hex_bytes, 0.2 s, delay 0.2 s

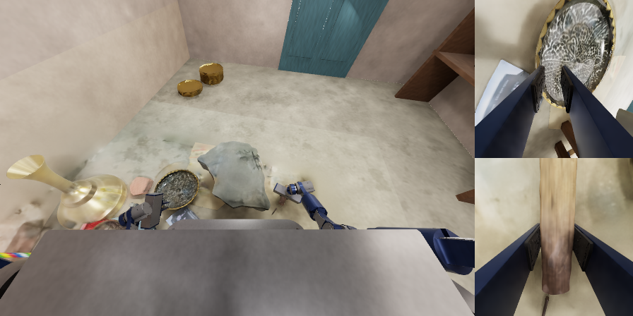R 314 954 395, 17 94 29, 86 0 -51, 36. L -401 868 302, 3 88 48, 9 -48 87, 21. Base. Camera 973, 1 81 59, 100 -1 0

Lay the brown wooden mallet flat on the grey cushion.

82F8197CB7F07FE812FFF800800800800800800C53800800800
